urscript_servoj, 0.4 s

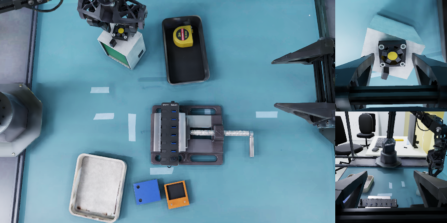R joints 0 -54 67 -1 -15 -1, 2 -181 322, 0 100 3, 100 0 3, 70. L joints 34 9 12 -1 67 -44, 212 144 128, 1 -1 -100, -22 -97 1, 56. Camera -152 4 806, 22 3 -98, 0 -100 -3
servoj([-0.0069, -0.9423, 1.1758, -0.0146, -0.2581, -0.0159]) # right
rq_move(1) # right
servoj([0.5888, 0.1535, 0.2072, -0.0105, 1.1719, -0.7613]) # left
rq_move(51) # left

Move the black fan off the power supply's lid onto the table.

servoj([0.5896, 0.1715, 0.2078, -0.0071, 1.1729, -0.7686]) # left
rq_move(167) # left
